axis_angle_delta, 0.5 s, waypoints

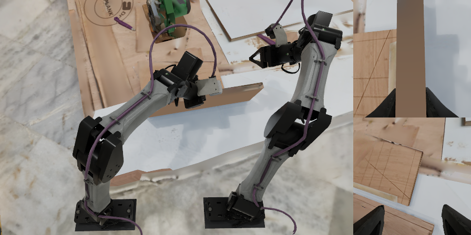R 496 -329 227, 48 49 -73, 42 -86 -29, 57. L 380 -127 157, 24 -53 -81, -97 -15 -19, 22. Camera 7 -34 829, 40 0 -92, -2 -100 -1

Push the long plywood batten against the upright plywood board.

right position: 0.6 -0.9 1.2; rotation: 0.51 -0.16 -0.84 4.3; gripper: 5.8
left position: -0.4 0.1 -0.9; rotation: -0.07 1.00 -0.06 8.9; gripper: 0.0
